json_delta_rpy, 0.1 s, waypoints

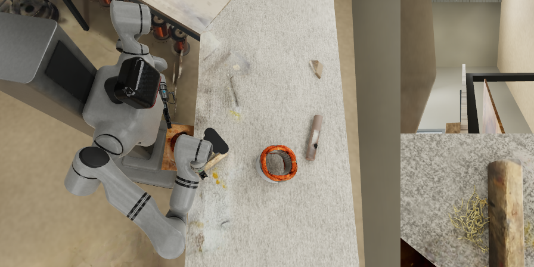R 257 -163 27, 2 -6 -100, 70 -71 6, 28. L 89 24 -54, 39 -92 0, 0 0 -100, 3. Camera 276 -242 859, -4 27 -96, 99 16 0

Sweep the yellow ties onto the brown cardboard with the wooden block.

{"right": {"position": {"x": -4.6, "y": 9.6, "z": 0.0}, "rotation": {"roll": 0.5, "pitch": 0.0, "yaw": 9.5}, "grip": 0.00}, "left": {"position": {"x": 0.1, "y": 0.1, "z": 0.0}, "rotation": {"roll": -0.1, "pitch": 0.3, "yaw": 0.4}, "grip": 0.01}}
